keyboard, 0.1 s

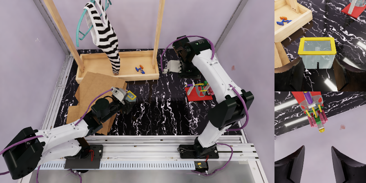R 297 600 451, 34 91 25, 12 -31 94, 52. L -49 695 364, 70 16 69, 70 0 -71, 54. Camera 853, -1 86 51, 100 2 0

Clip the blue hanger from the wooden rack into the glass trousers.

R> a12 w5 i1 e2 j3 z7 L> x40
